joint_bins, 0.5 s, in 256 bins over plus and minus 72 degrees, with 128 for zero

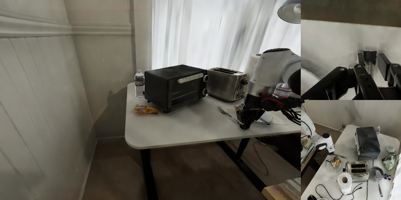R joints 2 17 11 -158 -40 174 51, 328 139 16, -1 0 -100, -3 100 0, 26. Camera -81 684 413, 87 -17 -46, -19 -98 0

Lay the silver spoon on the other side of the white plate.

126 127 130 128 130 127 126 93
